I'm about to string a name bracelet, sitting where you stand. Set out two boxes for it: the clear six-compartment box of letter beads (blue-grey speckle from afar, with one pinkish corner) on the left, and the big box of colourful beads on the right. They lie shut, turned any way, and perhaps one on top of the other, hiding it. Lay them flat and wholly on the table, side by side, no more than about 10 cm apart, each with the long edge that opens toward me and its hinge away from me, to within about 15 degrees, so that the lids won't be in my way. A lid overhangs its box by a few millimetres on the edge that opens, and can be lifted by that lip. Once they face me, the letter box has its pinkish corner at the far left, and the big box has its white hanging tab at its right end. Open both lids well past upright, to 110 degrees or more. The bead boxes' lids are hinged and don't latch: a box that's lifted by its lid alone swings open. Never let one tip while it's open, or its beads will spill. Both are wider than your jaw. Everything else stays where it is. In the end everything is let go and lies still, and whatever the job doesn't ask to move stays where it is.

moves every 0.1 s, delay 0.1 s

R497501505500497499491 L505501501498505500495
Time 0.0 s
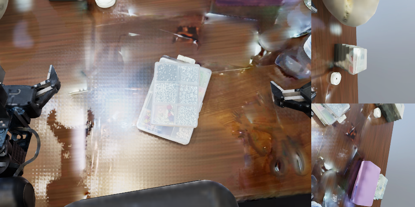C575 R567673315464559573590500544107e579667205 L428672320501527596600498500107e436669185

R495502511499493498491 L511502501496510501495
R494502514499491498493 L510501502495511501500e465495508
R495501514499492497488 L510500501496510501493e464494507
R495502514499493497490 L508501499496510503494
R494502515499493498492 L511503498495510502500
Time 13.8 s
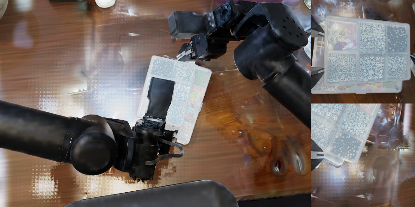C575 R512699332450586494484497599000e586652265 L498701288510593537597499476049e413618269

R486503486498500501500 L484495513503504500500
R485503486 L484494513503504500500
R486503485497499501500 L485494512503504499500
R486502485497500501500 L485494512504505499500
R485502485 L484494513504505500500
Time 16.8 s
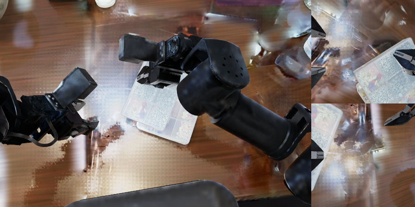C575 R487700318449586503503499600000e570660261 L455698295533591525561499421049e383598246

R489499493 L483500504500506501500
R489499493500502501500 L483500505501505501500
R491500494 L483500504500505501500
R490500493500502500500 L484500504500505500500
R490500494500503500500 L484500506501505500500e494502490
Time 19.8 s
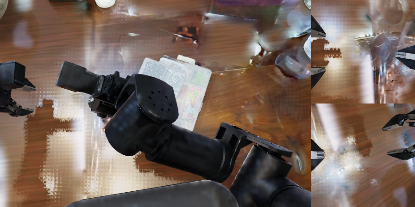C575 R458700303450585514524499597000e544663255 L420701304540591500501500400049e378598238

R502515499 L498514499
R501514499 L498515499e502511502
R501515500 L499516500e502512502
R502514500 L500513500
R502512499 L500511500
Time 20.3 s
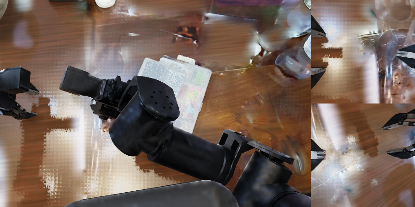C575 R458707303450585514524499597000e545664252 L419708304540592500501500400049e379602240

R501511499 L499510501
R507508499 L493507501
R513505499 L487504501
R513504500 L488502501
R513504500 L487502500
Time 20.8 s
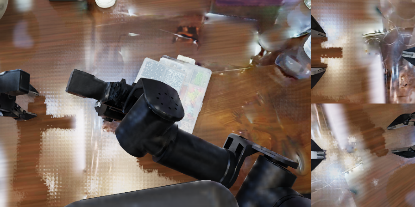C575 R461710303450586513524499597000e547665251 L417711304540591500501500400049e380604241

R513503500e517500503 L486502500
R513503500e516500505 L486502500
R511490503 L490491499
R507478501 L493480499
R504472502 L494473502
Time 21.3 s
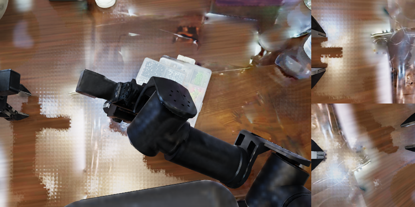C575 R466709302450586512525500597000e553665252 L413709303540591499501499400049e379604239

R504472503 L495472502
R503483503 L496483501
R502494503 L497494501e497502494
R502501501 L498500500
R502501500
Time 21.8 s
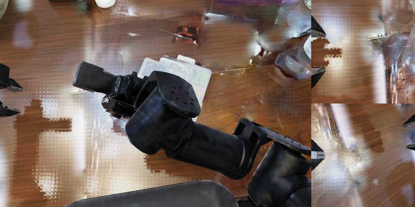C575 R466701303450585513524499597000e553663257 L411701304540592500501500400049e377600235

hold
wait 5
R500493500 L499493500
R500486500 L500486500
R504486505501499500500 L506487499501497500500
R508492508501497500500 L511493497501495500500
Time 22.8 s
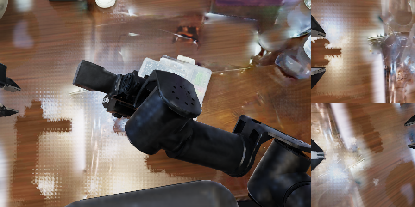C575 R467698303450586513524500597000e554662258 L411698303540592500502500400049e376600233

R512496510501496499500 L514496495500494499500
R513496511501495499500 L514496495500493499500
R513496511501495500500 L514495495500493499500
R509497509 L511496496500496499500
R509497509501497499500 L511497497501496500500
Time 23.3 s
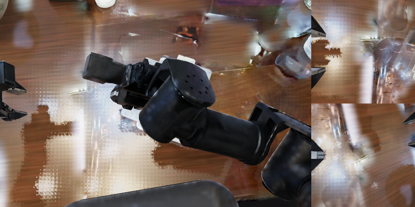C575 R473696307450586509517499599000e560660263 L417697301540592505514499401049e375599230

R509496509500496499500 L513497496501494500500
R512496512501496499500 L516496494500494499500
R512497511501496499500 L515496495500494499500
R513497511501496499500 L515496495500493500500
R509497509 L511496497500495500500
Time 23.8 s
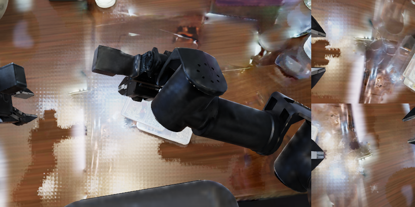C575 R477695310450587506509499600000e566657267 L423696299539592510525500403049e374598228

R508498509500497499500 L511496497500496499500
R508498509500496499500 L512497497500495500500
R512498512501496499500 L515497495500494500500
R511498510500496499500 L516497495500494500500e500505499
R511498510500496499500 L516498495500495499500e500505500
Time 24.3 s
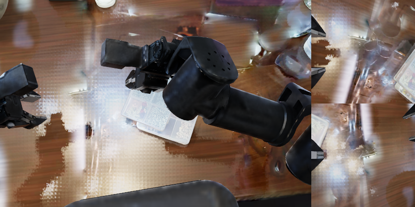C575 R482694314451587502502499600000e570654269 L429694297537592514536500407049e374598228

R509497509501497500500 L514499495500495499500
R509498509501497499500e505498501 L512499495500495500500
R509498509500496499500 L515498496500495500500
R509499509500497500500 L517498495500495499500
R510498510501497499500 L517499495500495499500
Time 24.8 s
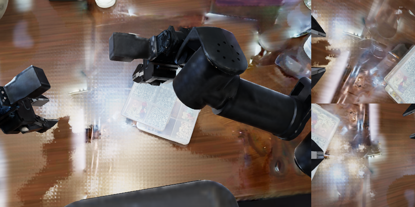C575 R486694317452588499495498600000e574652271 L435694295536591519546500411049e374599229

R509498509500496499500 L516499495500495500500
R508498509500496499500 L515499496500495500500
R509499509501497499500 L515499496500495500500
R508499508501497499500 L515500495500495500500
R508500508500496499500 L517499495500495499500
